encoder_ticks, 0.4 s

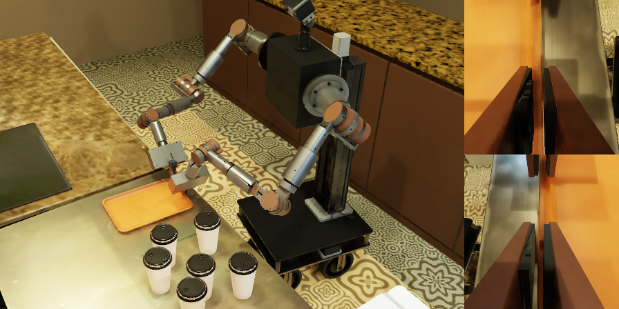R joints -42 89 70 -49 60 80 -74, 645 37 38, -10 71 -70, 99 13 0, 4. L joints -132 -71 145 -92 -54 72 17, 635 117 33, 6 -50 -87, -99 -13 0, 6. Torso joints 465. Base. Camera 1090 1717 1338, -32 -76 -56, -92 38 0
1572,3065,2848,1496,2728,2954,1209,4,552,1241,3694,997,1433,2868,2245,6,465,0,0,2048

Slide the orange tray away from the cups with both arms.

1580,3054,2855,1513,2739,2968,1179,3,555,1211,3681,1012,1458,2881,2235,1,465,0,0,2048
